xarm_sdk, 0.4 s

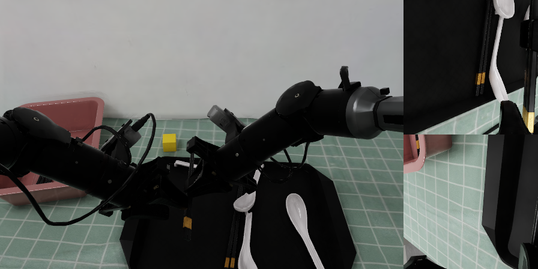R 330 45 129, 2 70 -71, -3 -71 -70, 10. L 279 80 147, 8 -71 -70, -3 -70 71, 36. Camera 8 30 529, 75 0 -66, -1 -100 -1
right.set_servo_cartesian([330.1, 45.1, 129.4, -135.3, 0.3, -1.8])
right.set_gripper_position(83)
left.set_servo_cartesian([278.8, 80.3, 147.1, 134.2, -4.4, 2.3])
left.set_gripper_position(308)

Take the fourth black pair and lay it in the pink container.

right.set_servo_cartesian([330.2, 44.8, 129.2, -135.4, 0.4, -1.9])
right.set_gripper_position(0)
left.set_servo_cartesian([285.4, 65.0, 133.9, 134.7, -5.4, 3.3])
left.set_gripper_position(301)
